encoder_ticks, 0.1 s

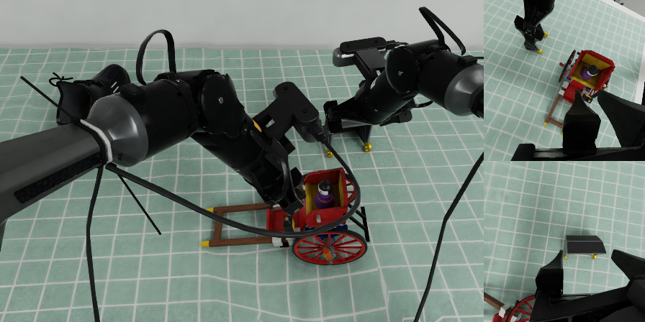R joints 14 119 -100 0 47 5, 510 -165 80, 42 7 -90, 19 -98 1, 96. L joints -37 102 -81 -25 48 42, 316 -19 150, 14 -51 -85, -92 -39 8, 31. Camera 12 52 577, 63 -1 -77, -1 -100 1
2212,3406,905,2046,2585,2105,96,1623,3203,1129,1763,2590,2526,31

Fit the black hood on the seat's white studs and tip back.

2212,3406,905,2046,2585,2105,97,1613,3153,1174,1862,2565,2334,30
